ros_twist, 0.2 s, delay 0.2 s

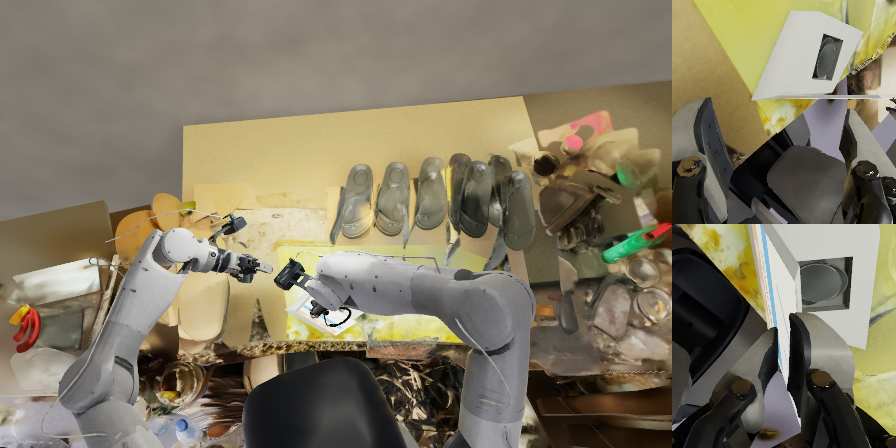R 399 -8 128, 15 15 -98, 74 -67 1, 5. L 508 137 122, 0 -72 -70, -22 -68 70, 69. Camera 22 -23 1226, 48 -3 -88, -10 -100 -2

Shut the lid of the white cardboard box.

right_twist: {linear: {x: 0.063, y: -0.049, z: -0.079}, angular: {x: 0.00, y: -0.01, z: 0.00}}
right_gripper: {position: 0.004}
left_twist: {linear: {x: 0.000, y: 0.000, z: 0.000}, angular: {x: 0.00, y: 0.00, z: 0.00}}
left_gripper: {position: 0.070}
